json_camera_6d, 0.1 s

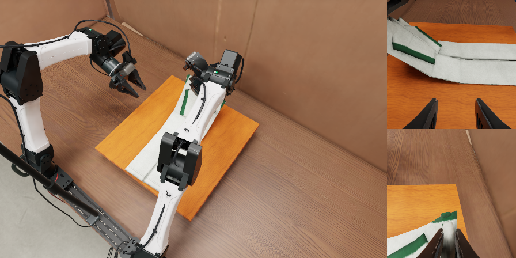R 1 -174 919, -49 -26 83, 70 -69 20, 12. L -188 -132 917, 74 66 14, -53 70 -47, 36. Camera 917, 0 -53 -85
{"right": {"position": [0.001, -0.174, 0.919], "rotation": [-0.519, -0.678, -0.520, 0.700, -0.686, 0.196], "gripper": 0.012}, "left": {"position": [-0.188, -0.132, 0.917], "rotation": [0.409, -0.270, -0.872, -0.535, 0.703, -0.469], "gripper": 0.036}}

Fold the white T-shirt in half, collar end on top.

{"right": {"position": [-0.005, -0.194, 0.878], "rotation": [-0.525, -0.613, -0.591, 0.684, -0.717, 0.135], "gripper": 0.000}, "left": {"position": [-0.188, -0.132, 0.917], "rotation": [0.408, -0.269, -0.872, -0.535, 0.704, -0.467], "gripper": 0.036}}
